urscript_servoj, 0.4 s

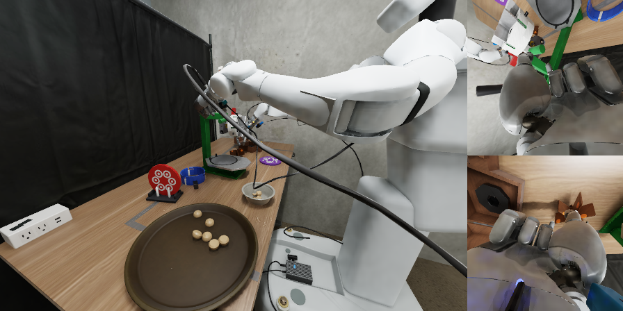R joints -33 -40 -22 -95 -37 -42 52, 621 -306 85, 1 39 -92, -75 61 25, 34, tips -22 -134 245, -18 -177 244, -3 -140 142, 17 -141 135, 35 -148 125. L joints 17 58 34 -108 -11 14 -28, 610 91 330, -7 -63 -77, 100 -4 -5, 39, tips -62 141 224, -61 190 226, -30 149 127, -9 151 124, 10 157 116. Camera 279 780 407, 33 -88 -34, -94 -35 -1
servoj([-0.5719, -0.7045, -0.3793, -1.6630, -0.6436, -0.7300, 0.9097]) # right
rq_move(164) # right
set_thumb([-0.022, -0.134, 0.245]) # right
set_index([-0.018, -0.177, 0.244]) # right
set_middle([-0.003, -0.140, 0.142]) # right
set_ring([0.017, -0.141, 0.135]) # right
set_little([0.035, -0.148, 0.125]) # right
servoj([0.2926, 1.0156, 0.5990, -1.8889, -0.2004, 0.2421, -0.4940]) # left
rq_move(152) # left
set_thumb([-0.062, 0.141, 0.224]) # left
set_index([-0.061, 0.190, 0.226]) # left
set_middle([-0.030, 0.149, 0.127]) # left
set_ring([-0.009, 0.151, 0.124]) # left
set_little([0.010, 0.157, 0.116]) # left

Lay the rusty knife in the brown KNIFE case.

servoj([-0.5747, -0.6885, -0.3864, -1.6430, -0.6428, -0.7238, 0.8930]) # right
rq_move(185) # right
set_thumb([-0.021, -0.136, 0.244]) # right
rq_move(146) # left
set_index([-0.061, 0.190, 0.225]) # left
